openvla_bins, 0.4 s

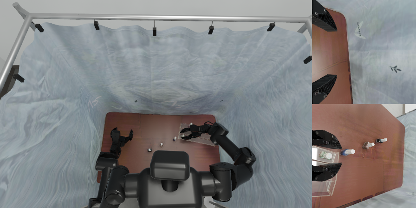R 217 256 1402, -70 33 64, -7 -92 39, 36. L -239 188 1293, 13 -53 84, 99 13 -8, 105. Camera 1486, 0 -40 -92

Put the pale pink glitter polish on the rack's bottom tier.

86 137 109 127 131 136 90 128 128 128 128 128 128 255
